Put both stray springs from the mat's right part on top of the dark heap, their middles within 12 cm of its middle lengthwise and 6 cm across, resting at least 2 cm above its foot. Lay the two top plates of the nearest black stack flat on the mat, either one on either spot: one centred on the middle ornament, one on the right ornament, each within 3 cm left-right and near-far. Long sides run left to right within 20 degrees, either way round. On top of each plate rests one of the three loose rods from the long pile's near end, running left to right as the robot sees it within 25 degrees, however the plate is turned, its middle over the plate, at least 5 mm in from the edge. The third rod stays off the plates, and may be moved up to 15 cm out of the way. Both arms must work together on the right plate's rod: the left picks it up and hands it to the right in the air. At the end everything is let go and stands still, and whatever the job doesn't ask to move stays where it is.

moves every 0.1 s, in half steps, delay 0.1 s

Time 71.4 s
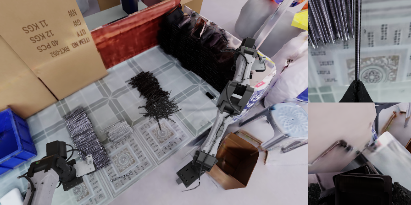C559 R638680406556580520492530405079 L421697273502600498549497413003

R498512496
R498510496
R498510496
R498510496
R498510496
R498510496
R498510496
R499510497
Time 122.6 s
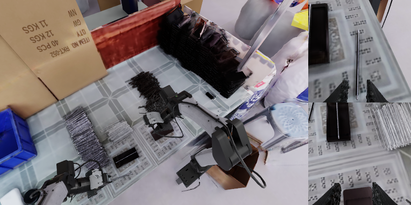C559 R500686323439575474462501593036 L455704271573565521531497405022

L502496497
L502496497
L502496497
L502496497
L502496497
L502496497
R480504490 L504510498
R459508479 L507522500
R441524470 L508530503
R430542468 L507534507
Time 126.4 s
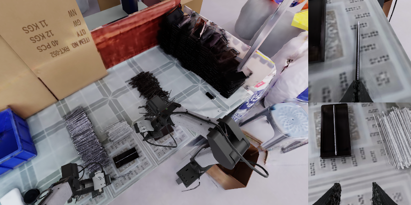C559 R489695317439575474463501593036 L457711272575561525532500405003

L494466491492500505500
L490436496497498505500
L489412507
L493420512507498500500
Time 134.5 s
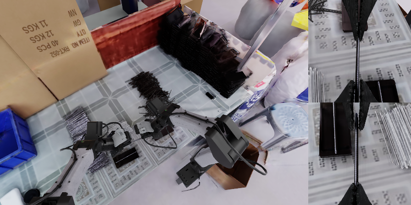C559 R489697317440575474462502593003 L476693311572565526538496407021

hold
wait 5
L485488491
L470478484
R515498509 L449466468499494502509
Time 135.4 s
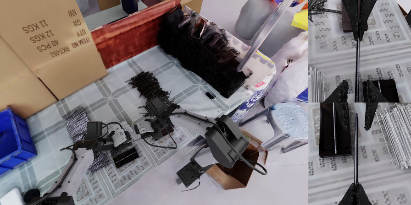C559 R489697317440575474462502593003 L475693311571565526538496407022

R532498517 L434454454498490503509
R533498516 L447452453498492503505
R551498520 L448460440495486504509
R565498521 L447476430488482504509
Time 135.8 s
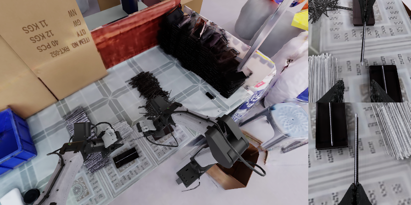C559 R493698320440576476464501593003 L465686309569565533544500410035

R576496526 L438484422484476507505
R581496522497494505500 L431482425485472509509
R578494518497490505500 L430484424484472511508
R578494518497490505500 L431488422481470512505
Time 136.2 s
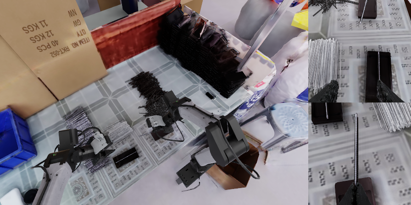C559 R506699327440577479467500594003 L455681302563567540554499416047

R571500514494488506500 L429492421479468511509
R567508509494488506500 L428494418479468511509
R559512504494488506500 L433496418478470510500
R544514497494490506500 L440498423478472510507
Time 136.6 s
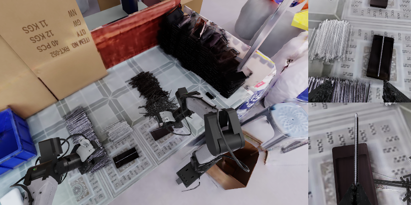C559 R518701332440577478466500594003 L443676294553571547567500426055

R528512494497490505500 L453502428479476508507
R518510490496492502500 L462502436481480507500
R515508491494496501500 L469502443484484507500
R515508491494498501500 L475502449487486506500
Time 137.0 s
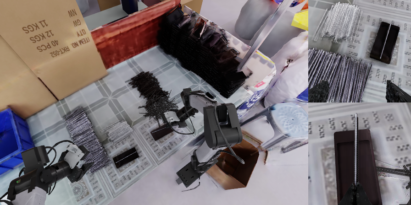C559 R520704333439576477462498593003 L435674288545574549575498434062

R514508490493500500500 L484504457488490504500
R512506489493498500500 L486504461490492505500
R510504487493500500500 L487504464490494505500
R507504488493500500500 L484502464490492505500
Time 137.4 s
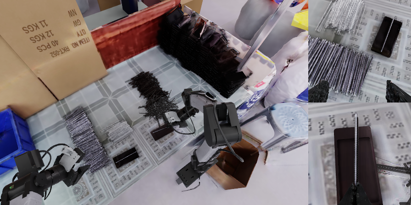C559 R521704333439576477462498592003 L433674286543576549578497437062

R507502488493500500500 L484500464491492506500
R507502488493500500500 L486496465493492507500
R507502488491500499500 L488494469494494506500
R507502488491500499500 L492496471494496506500
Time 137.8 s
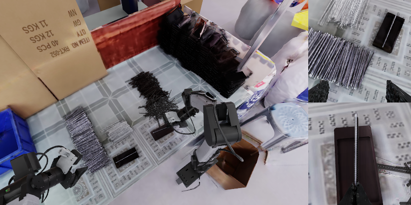C559 R521704333439576477462498592003 L430674284541577549580497440062

R507502488491500499500 L496500476492498505500
R507500488493500500500 L498500477495498504500
R507500488493500500500 L498498480495498504500
R507500488493500500500 L498498480495498504500
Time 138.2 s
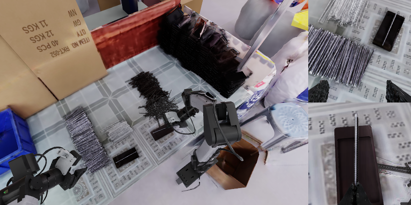C559 R521705333439576476461498592003 L430674283541577549580496440062

R507500488493502500500 L498498480495498504500
R507500488493502500500 L498498480495498504500
R507500488491502499500 L498498480495498504500
R507500488491502499500 L498498480495498504500
R507500488493502500500 L499498483
R507500488493502500500 L500500488
R507500488493502500500 L500502493
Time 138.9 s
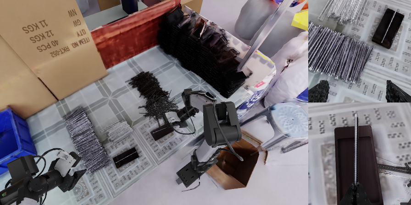C559 R521705333439576476461498592003 L430673281539579548580497441062

R507500488491502499500 L499504497
R507500488491502499500
R506500487493500500500
R506500487493500500500
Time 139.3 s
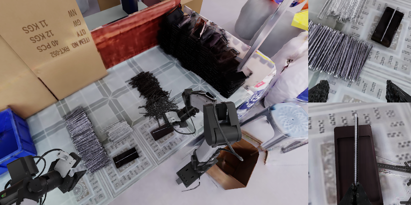C559 R522705334439576477462498592003 L430673281539579548580496441062

R506500487493500500500
R506500487491500499500
R504500486491500499500
R504500486491500499500
R506500487491500499500
R506500487491500499500
R504500486491500499500
R504500486491500499500
R504500486491500499500
R503506488491500499500
R505514489491500499500
R504520490493500500500
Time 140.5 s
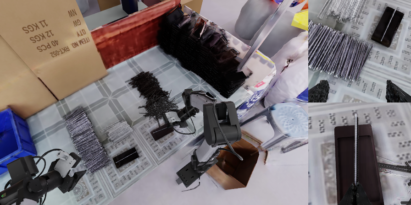C559 R522705333439576476462499592003 L430673281539579548580496441062

R503524492
R501526494
R500528496
R501522498
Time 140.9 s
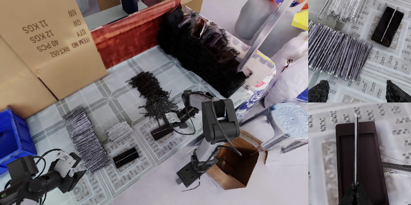C559 R522708333440575474462502592003 L430673281539579548580496441062

R500516500
R501510498502500501514
R500510496500500500511
R500508496500500500507
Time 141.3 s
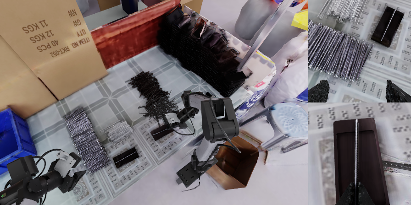C559 R522709333439575474462501592015 L430673281539579548580496441062

R501508494
R501508494
R501508494
R505490496
R507472497
R514444504499506497505
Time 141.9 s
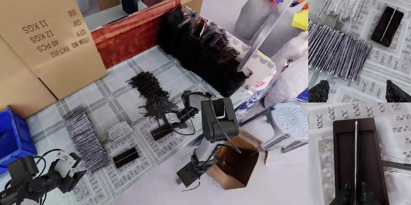C559 R522709333439575474462501592014 L430673280539579547580496441062

R519416512500512496505
R525400520504522490514
R529400518500532486512
R531410515494540480518
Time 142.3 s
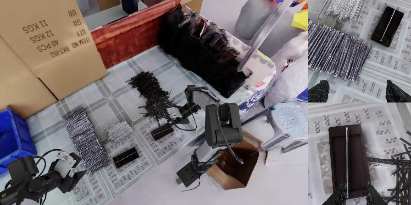C559 R524696338439577483469496595029 L430673280539579547580496441062

R533416516490546478512
R532422517490546478516
R532426517492548479511
R529440511492540483510
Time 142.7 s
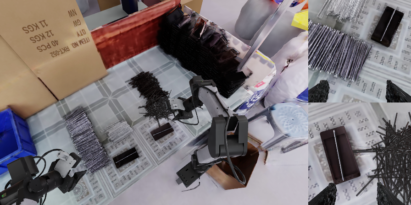C559 R527684343443582495488498599051 L430673280539579547580496441062

R525452506495534485505
R519470500495524490500
R514482497495516492500
R511486497499510494500
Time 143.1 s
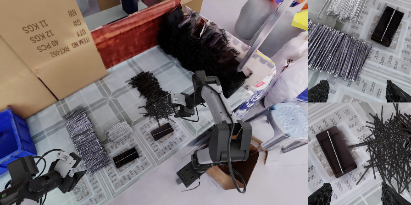C559 R529679344446584499500502600055 L430673280539579547580496441062

R509486501500506496500
R508486503503506495500
R508486503505506496500
R509488501502504497500
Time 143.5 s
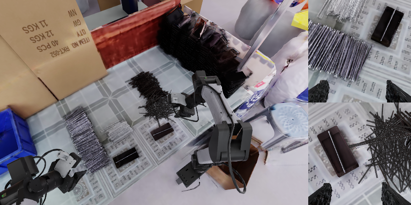C559 R530679344447585498501503600055 L430673280539579547580496441062

R508488503504504498500
R508488503504504498500
R508488503505504496500
R508488503505504496500
R508488503505504496500
R506488501504504498500
R506488501504504498500
R506488501
R506488501
R506488501
R505488503
R505488503
R503490502
R503494499
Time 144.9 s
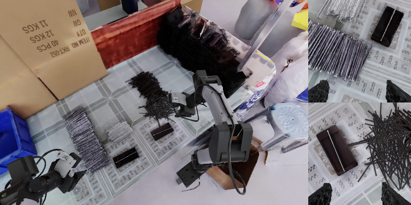C559 R530679344447585499502502600055 L430674280539579547580496441062

R503494499
R503494499
R503494499
R503494499
R503494499
R503494499
R502496501
hold
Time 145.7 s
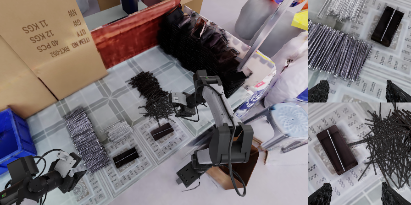C559 R531678344448585500503501600055 L430674280539579547580496441062

hold
hold
hold
hold
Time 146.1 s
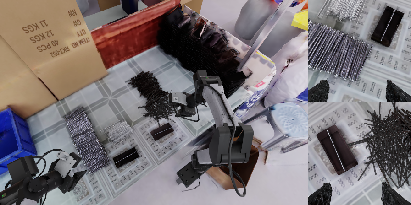C559 R531678344448585500503501600055 L430674280539579547580496441062

hold
hold
hold
hold
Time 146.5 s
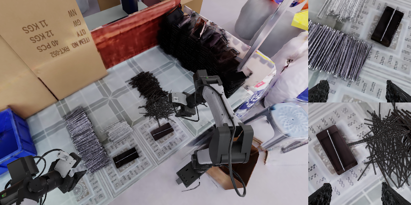C559 R531678344448585501503501600055 L430674280539579547580496441062

done
